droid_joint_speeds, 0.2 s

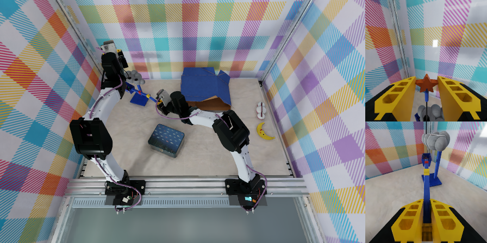R joints 44 126 87 19 -12 -5, 434 147 142, 54 78 -32, 83 -56 2, 11. L joints -1 105 91 15 -23 1, 567 348 374, 94 35 2, 35 -94 0, 39. Camera -109 0 850, 51 1 -86, 0 -100 -2

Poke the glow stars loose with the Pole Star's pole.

[0.05, -0.22, -0.30, 0.16, 0.08, 0.01, 1.00, 0.00, 0.04, 0.59, -0.68, 0.00, -0.01, 1.00]
